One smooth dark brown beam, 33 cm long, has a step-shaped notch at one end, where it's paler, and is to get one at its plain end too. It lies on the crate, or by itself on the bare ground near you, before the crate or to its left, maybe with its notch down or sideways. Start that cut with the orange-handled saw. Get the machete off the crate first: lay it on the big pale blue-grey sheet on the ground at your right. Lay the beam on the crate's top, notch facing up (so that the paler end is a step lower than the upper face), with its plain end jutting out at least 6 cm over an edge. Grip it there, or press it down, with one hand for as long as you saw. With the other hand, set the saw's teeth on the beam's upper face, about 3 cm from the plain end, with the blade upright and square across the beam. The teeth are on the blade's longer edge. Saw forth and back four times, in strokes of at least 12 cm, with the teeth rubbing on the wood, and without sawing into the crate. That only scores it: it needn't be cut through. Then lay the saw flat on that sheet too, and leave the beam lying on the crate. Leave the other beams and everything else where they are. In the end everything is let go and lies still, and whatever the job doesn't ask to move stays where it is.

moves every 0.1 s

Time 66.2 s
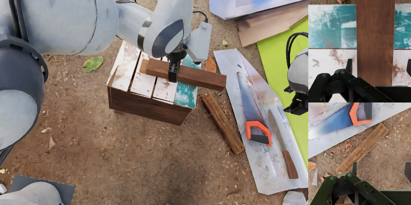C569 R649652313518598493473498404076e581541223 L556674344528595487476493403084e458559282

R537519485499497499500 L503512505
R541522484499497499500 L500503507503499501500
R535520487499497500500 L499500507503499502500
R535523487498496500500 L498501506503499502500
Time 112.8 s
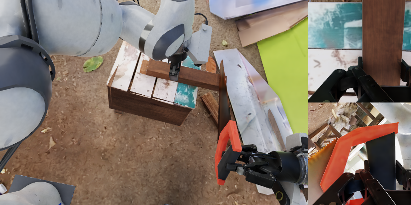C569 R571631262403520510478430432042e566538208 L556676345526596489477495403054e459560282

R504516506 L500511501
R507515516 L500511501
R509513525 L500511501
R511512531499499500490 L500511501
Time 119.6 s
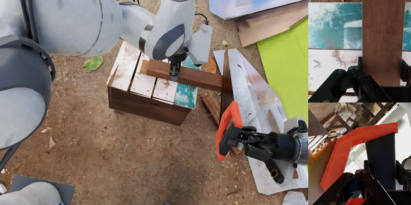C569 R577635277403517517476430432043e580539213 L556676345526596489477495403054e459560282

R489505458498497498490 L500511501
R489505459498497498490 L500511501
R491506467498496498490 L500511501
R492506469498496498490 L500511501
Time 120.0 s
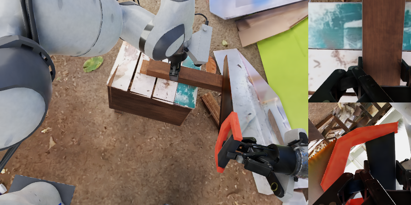C569 R575634269403517518476430432043e575539209 L556676345526596489477495403054e459560282

R493505471498496498490 L500511501
R494505472498497498490 L500511501
R494505475498497498490 L500511501
R495502480498497498490 L500511501
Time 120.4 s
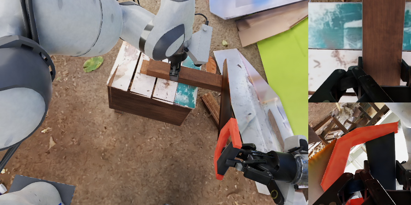C569 R573634265403517517476431432043e572538207 L556676345526596489477495403054e459560282

R496499485498497498490 L500511501
R497496488498497498490 L500511501
R498493491498497498490 L500511501
R499495492499497498490 L500511501
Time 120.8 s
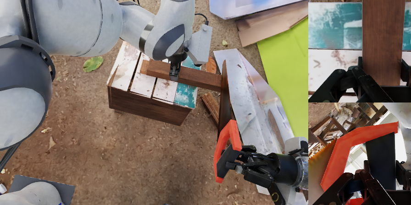C569 R572632263403517517476430432043e569538206 L556676345526596489477495403054e459560282

R500498492499497498490 L500511501
R501501492499497498490 L500511501
R501503493498497499490 L500511501
R501503493498498499490 L500511501
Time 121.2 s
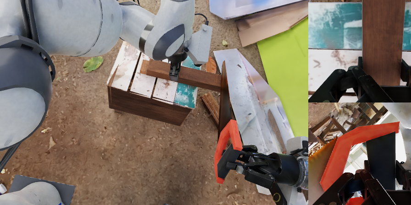C569 R572631263403518517476431432042e568538205 L556676345526596489477495403054e459560282

R501503493498498499490 L500511501
R501503494 L500511501
R501503495 L500511501
R500503496 L500511501
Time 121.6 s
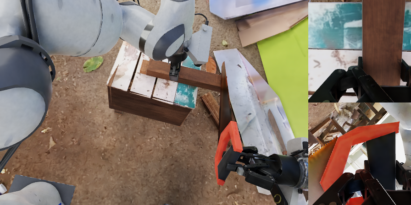C569 R572631262403518516476431432042e568538205 L556676345526596489477495403054e459560282

R500503497 L500511501
R500502498 L500511501
R500502498 L500511501
R500502498 L500511501
R500502499 L500511501
R499502499 L500511501
R499502499 L500511501
R499502499 L500511501
R499502499 L500511501
R499502499 L500511501
R499502499 L500511501
R499502499 L500511501
R499502499 L500511501
R500493499501499500490 L500511501
R500484499504499500490 L500511501
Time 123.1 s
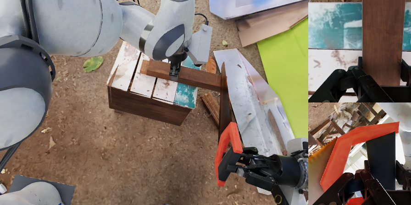C569 R572631261403519515476430432042e567538205 L556676345526596489477495403054e459560282

R500475500506499499490 L500511501
R500467501509500499490 L500511501
R516473504511500495490 L500511501
R532480507513501492490 L500511501
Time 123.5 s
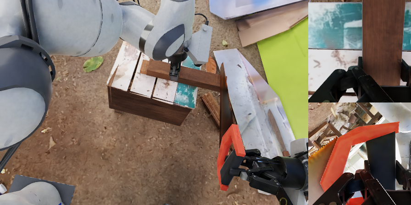C569 R573628259403520512477430432042e565538203 L556676345526596489477495403054e459560282

R545487509513501490490 L500511501
R550496515514501489490 L500511501
R552506520515500488490 L500511501
R552513523516499487490 L500511501
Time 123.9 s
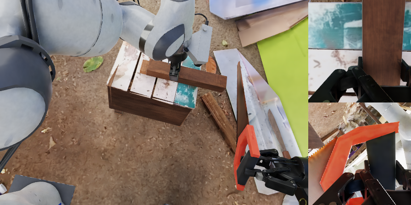C569 R584629259406532512469435431042e567538203 L556676345526596489477495403054e459560282

R540509521515499491490 L500511501
R539510522515498491490 L500511501
R540513524515498489490 L500511501
R545516526516497487490 L500511501
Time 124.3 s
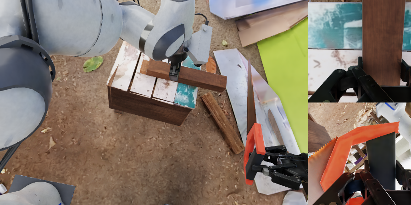C569 R595636262410542512463441428042e573538206 L556676345526596489477495403054e459560282

R536509523515497490490 L500511501
R537510524515496490490 L500510501
R539513525515496488490 L500509501
R543517527515496486490 L500508501
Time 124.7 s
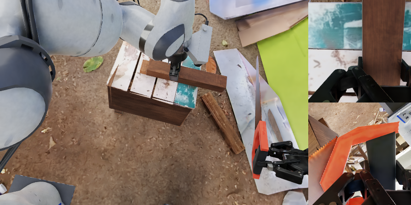C569 R604642265415551512458448426042e578539209 L556676345526596489477495403054e459560282

R535511524514496490490 L500508501
R535511524514495490490 L500507501
R538514525514495488490 L500505501
R543518527514494486490 L500504501
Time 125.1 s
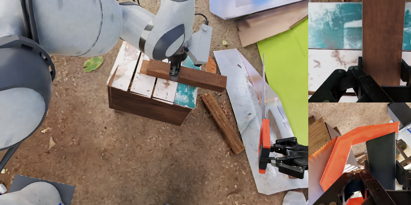C569 R613649268421560512455455423042e582540211 L556676345526596489477495403054e459560282

R534511525513495490490 L500504501
R535512525512494490490 L500503501
R538515526512494488490 L500502501
R543519527513493486490 L500501500
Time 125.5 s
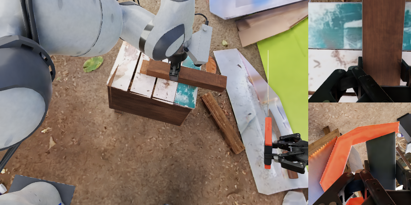C569 R622655272428569511452463420042e586541214 L556676345526596489477495403054e459560282

R534512524512494490490
R534513524512493490490 L500500500
R537515524512493489490 L500499500
R542519526512492486490 L500498500500500500490
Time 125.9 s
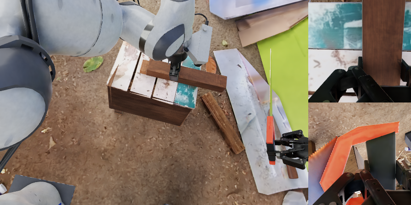C569 R631662275436576510452470418042e590542217 L556676345526596489477495403054e459560282

R534513523511493490490 L500498500
R534515523510493490490 L500498500
R537517523510493489490 L500498500
R542521524510492486490 L500498500
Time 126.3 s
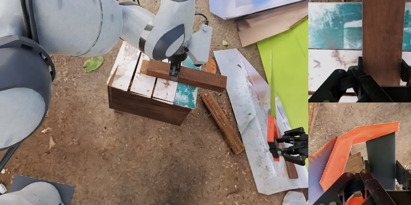C569 R640669277445583509452477415042e594544220 L556676345526596489477495403054e459560282

R533515521510493490490 L500498500
R534516521510492490490 L500498500
R537518521509492489490 L500498500
R542522521509491487490 L500498500
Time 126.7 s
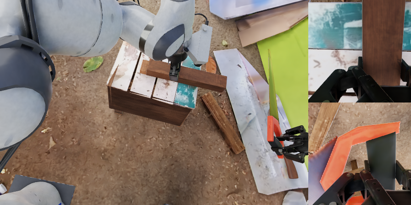C569 R649677280454589508454484413042e598546223 L556676345526596489477495403054e459560282

R533516520508492490490 L500498500
R533518519508492490490 L500498500
R536521519508492488490 L500498500
R541525519508491486490 L500498500
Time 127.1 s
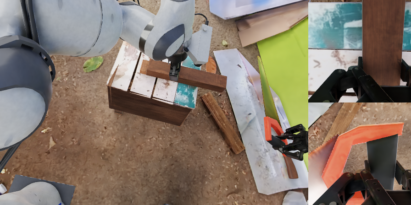C569 R657685282464593507457490411041e602549226 L556676345526596489477495403054e459560282

R533518516507492490490 L500498500
R533519515506492490490 L500498500
R537522514506492489490 L500498500
R542526515506491487490 L500498500
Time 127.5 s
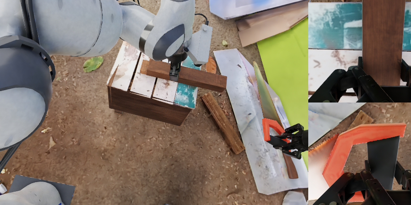C569 R665693284474596506460495408041e606552230 L556676345526596489477495403054e459560282

R534519513506492490490 L500498500
R534522512505492490490 L500498500
R537524510504492488490 L500498500
R541528510504491486490 L500498500
